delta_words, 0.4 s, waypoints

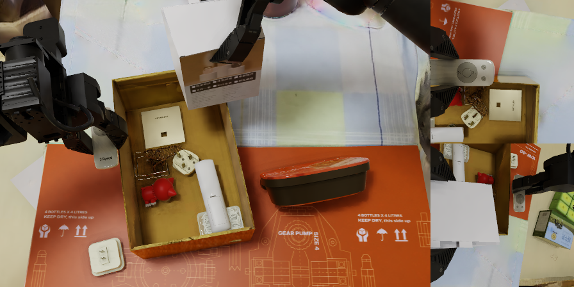R -22 565 391, -48 87 -12, -22 1 98, 80. L -205 682 270, 5 100 1, 98 -5 20, 39. Camera 851, -3 93 36, 100 3 0

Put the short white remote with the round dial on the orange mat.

R left 95 down 3 near 23 tipaway 0 close 40 L left 52 down 62 near 27 cw 1 close 39
